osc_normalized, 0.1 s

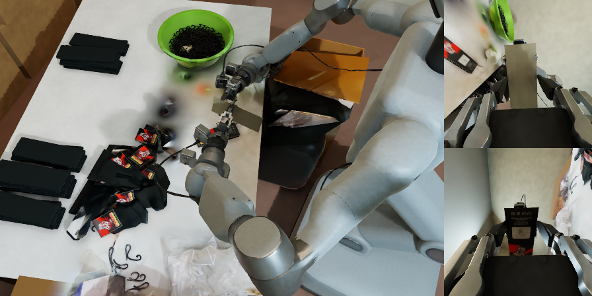R 485 83 283, -9 97 24, 1 24 -97, 63. L 443 98 286, 20 -95 -24, -1 -25 97, 63. Camera 151 695 1192, 24 -45 -86, -87 -49 1

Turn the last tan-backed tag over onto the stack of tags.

[0.002, 0.000, 0.006, 0.005, 0.001, 0.000, -0.18, 0.002, 0.005, 0.001, 0.000, 0.000, 0.000, -0.65]
